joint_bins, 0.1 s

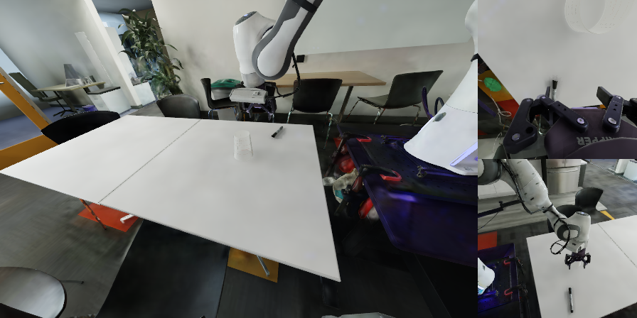R joints 26 33 -35 -119 1 143 98, 558 -136 138, -9 -28 -96, 97 -26 -1, 88. Camera 457 499 404, 27 -74 -61, -96 -28 -8

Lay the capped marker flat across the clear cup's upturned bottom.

118 128 133 126 134 132 118 255
